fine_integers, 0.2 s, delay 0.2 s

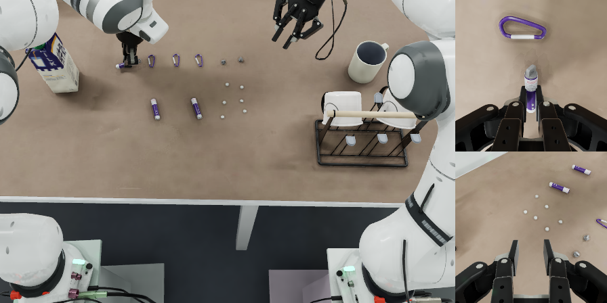R 540 -160 147, -57 49 -66, 66 75 -1, 33. L 551 257 28, -6 26 -96, -97 -25 -1, 12. Camera -146 -27 998, 40 0 -91, 2 -100 1
53999,-16040,14740,-8169,-21672,-3611,3293,55123,25697,2766,-23320,18122,3059,1213

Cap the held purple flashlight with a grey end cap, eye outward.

53993,-16040,14743,-8172,-21670,-3609,3242,56179,25344,1880,-23288,18201,3186,0
